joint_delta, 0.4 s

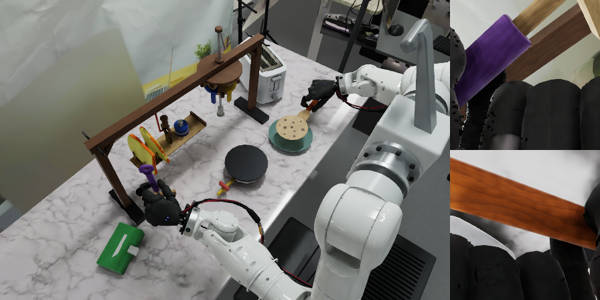R joints -126 -50 113 -102 -60 -32 9, 336 -389 81, 2 55 -84, -100 3 -1, 15, tips 24 -140 204, 32 -149 187, 12 -122 113, 25 -126 115, 25 -115 98. L joints 105 -65 -86 -104 12 6 33, 498 306 243, 77 -62 12, 63 78 -5, 15, tips -8 153 187, 1 165 190, -8 130 109, -4 126 98, 9 126 85. Camera 41 551 1052, 36 -46 -81, -79 -61 0

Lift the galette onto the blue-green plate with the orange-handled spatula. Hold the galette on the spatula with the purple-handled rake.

R480494479422392579544485t499499500i500500500m500500500r500500500 L435457502510537626549485t499500500i500500500m500500500
